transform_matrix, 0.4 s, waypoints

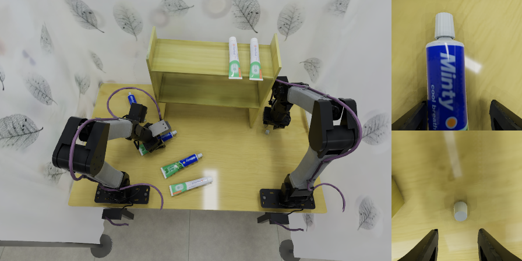R 304 -279 60, -1 1 -100, -21 -98 0, 34. L 234 194 25, 18 -46 -87, -86 -50 8, 54. Camera -177 41 924, 46 0 -89, 3 -100 1
right matrix: 0.977 -0.212 -0.012 0.304 -0.212 -0.977 0.007 -0.279 -0.013 -0.004 -1.000 0.060; gripper: 0.034
left matrix: 0.469 -0.864 0.183 0.234 -0.738 -0.497 -0.456 0.194 0.485 0.079 -0.871 0.025; gripper: 0.054

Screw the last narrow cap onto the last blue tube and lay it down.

right gripper: 0.035
left matrix: 0.710 -0.544 0.448 0.273 -0.387 -0.832 -0.396 0.255 0.588 0.108 -0.802 0.077; gripper: 0.052
